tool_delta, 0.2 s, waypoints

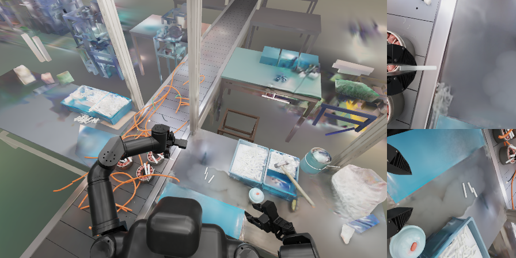R 290 994 259, -42 71 57, 81 0 59, 51. L -168 1034 600, -5 100 0, -16 -1 -99, 7. Camera 1149, 0 78 62, 100 0 0

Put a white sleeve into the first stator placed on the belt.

R500500500500500500501 L439481500501480497493
